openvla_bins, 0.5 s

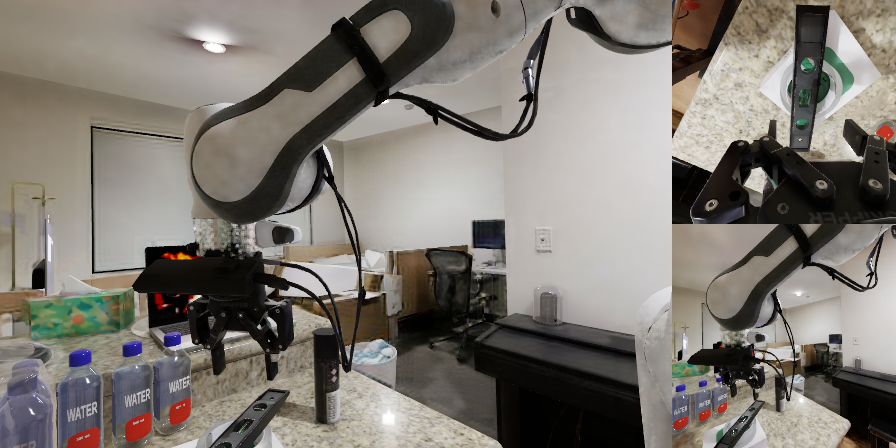R -124 202 447, 6 99 13, -97 3 24, 75. Camera 377, -2 -100 2

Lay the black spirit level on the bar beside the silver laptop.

128 129 128 127 127 128 217
